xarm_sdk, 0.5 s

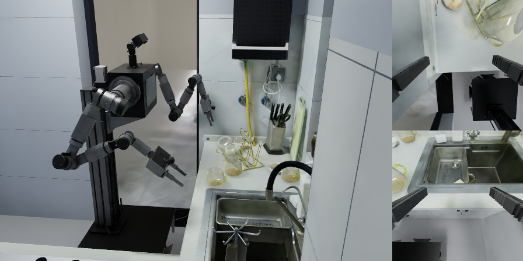R 310 -399 174, 77 1 -64, 0 -100 -1, 92. L 396 391 183, 30 -2 -95, -3 -100 2, 92. Camera 514 -1778 916, -10 93 -34, 99 10 0
right.set_servo_cartesian([309.6, -398.5, 173.8, -179.0, -50.3, -0.7])
right.set_gripper_position(850)
left.set_servo_cartesian([395.9, 390.9, 183.2, 179.0, -17.3, -1.2])
left.set_gripper_position(850)

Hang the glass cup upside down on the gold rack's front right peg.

right.set_servo_cartesian([331.6, -361.3, 169.0, -181.0, -40.4, 20.6])
right.set_gripper_position(567)
left.set_servo_cartesian([395.8, 391.3, 183.4, 179.0, -17.3, -1.1])
